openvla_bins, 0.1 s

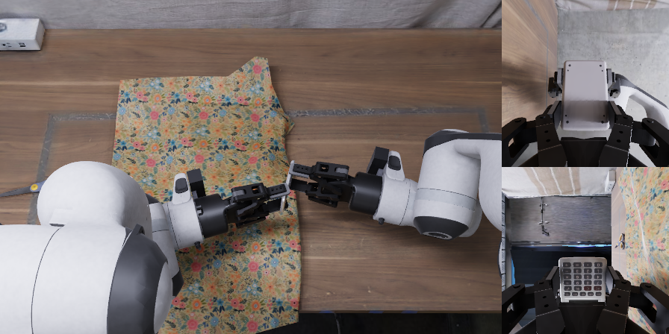R 86 20 1059, -97 -22 11, -1 46 89, 53. L 54 57 1039, 96 -24 12, -1 -46 -89, 54. Camera 1146, 0 -46 -89

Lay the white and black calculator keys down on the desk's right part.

128 128 127 128 128 128 224 127 129 128 130 126 129 41
